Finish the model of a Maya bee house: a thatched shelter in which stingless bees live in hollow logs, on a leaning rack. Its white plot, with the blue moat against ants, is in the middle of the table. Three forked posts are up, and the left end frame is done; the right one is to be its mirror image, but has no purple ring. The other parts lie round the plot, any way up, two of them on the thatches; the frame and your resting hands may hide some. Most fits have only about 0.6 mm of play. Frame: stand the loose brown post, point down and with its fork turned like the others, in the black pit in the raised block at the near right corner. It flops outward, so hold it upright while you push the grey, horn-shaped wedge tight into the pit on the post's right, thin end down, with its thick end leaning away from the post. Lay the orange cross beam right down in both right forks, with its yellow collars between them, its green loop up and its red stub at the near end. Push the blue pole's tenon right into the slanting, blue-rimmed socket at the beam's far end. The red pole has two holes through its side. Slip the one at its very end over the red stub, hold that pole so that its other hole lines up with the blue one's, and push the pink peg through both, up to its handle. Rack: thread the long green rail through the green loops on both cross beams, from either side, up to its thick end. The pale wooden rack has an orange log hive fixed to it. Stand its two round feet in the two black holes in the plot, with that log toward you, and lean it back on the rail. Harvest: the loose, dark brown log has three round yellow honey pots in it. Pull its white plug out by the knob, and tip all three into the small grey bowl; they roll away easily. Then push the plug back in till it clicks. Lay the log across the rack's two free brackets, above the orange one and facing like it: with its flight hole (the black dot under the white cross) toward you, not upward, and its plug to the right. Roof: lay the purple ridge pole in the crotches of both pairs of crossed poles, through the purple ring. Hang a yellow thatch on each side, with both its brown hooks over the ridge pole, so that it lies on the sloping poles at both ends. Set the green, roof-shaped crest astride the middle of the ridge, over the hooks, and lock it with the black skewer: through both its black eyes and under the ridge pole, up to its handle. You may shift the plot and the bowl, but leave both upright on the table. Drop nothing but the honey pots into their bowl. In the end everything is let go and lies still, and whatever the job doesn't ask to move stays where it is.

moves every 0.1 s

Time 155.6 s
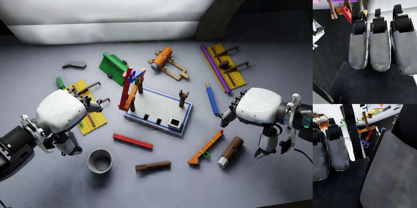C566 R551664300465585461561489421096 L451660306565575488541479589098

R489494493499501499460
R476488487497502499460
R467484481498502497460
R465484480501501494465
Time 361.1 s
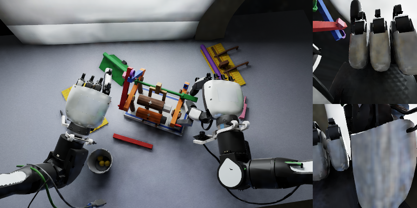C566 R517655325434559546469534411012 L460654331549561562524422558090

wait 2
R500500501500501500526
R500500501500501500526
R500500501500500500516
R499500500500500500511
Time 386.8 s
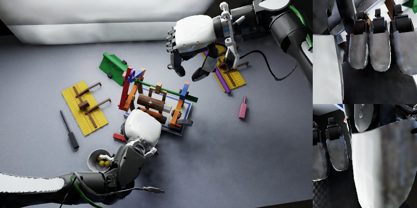C566 R515643335482582446596502471017 L481680301517599496529499596010

L500505493499501500494
L499506492498500500494
L499508491498500500494
L499507491
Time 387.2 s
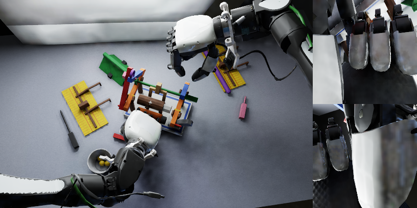C566 R515643335482582446596502471017 L481680301517599499530496595010

L499507491497500500494
L500497497496500500494
L500487503496500500494
L500480502
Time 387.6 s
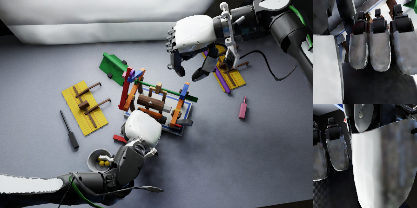C566 R515643335482582446596502471017 L481678300516598494530501595010

L499476503
L498485500
L498495499
hold
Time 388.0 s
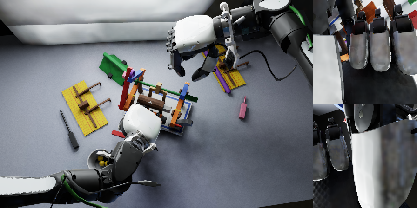C566 R515643335482582446596502471017 L481673301517598495529500596010

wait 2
R498490494502500500510 L502496497504506503494
R497480488504500500510 L503492495509512506494
R495471480506499501509 L505491493511514507494
R495467476508500502507 L505490494511514507494
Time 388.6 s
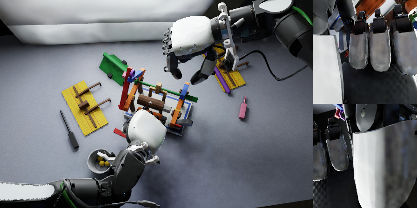C566 R513637330483584449596502472022 L482670299509600503544493590010

R499479484506501502505 L503493497506509504494
R499482481506501502500 L502494497506508504494
R497481477508502501500 L502493496508511506494
R496483477507500501500 L503495496506509505494
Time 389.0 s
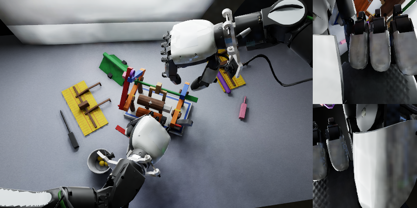C566 R511630322482588457596506471023 L483667298503599512556488582010

R493481474508501502500 L504495496506509504494
R493482472509502501500 L503493497507510505494
R494483471508501501500 L502494496507510505494
R492484469510501502500 L503493497507509504494
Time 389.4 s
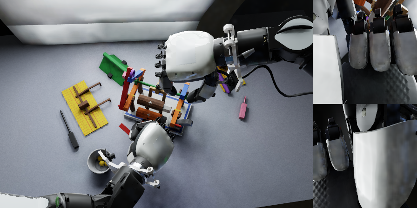C566 R508625312480592467595510470023 L484665297498598521566485573010

R490486467511502502500 L503493497507510505494
R491488468510502502500 L503493497507510504494
R490493466510501502500 L504492496508511505494
R490498464510502502500 L504490496510513507494
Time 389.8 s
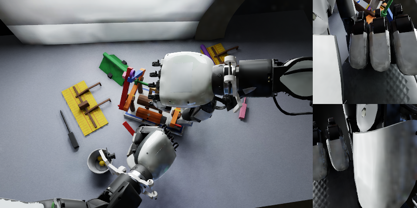C566 R505621300477595480594516469023 L486662296495595532577484561010

R492502469508502502500 L506488495511515507494
R494505476505501501500 L506488495511515506494
R498504488 L506488495511515506494
R500501496 L506488495511515507494
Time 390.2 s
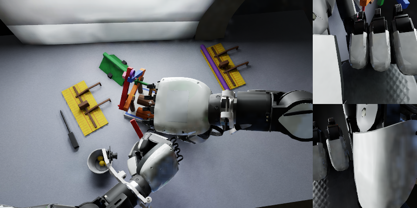C566 R502622292476596486593519470023 L488658294495588546590484541010

L506488495511515507494
L505488495511515507494
L505488495511515507494
L505489494511514507494
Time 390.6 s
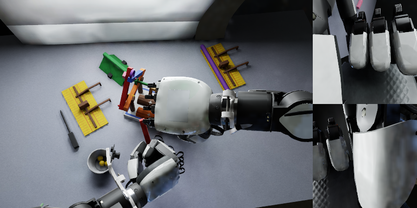C566 R503622293476596486593519469023 L491653292498580560597488520010

L504490494511514508494
L504491494511515508494
L503491495511515508494
L502491496512514508494
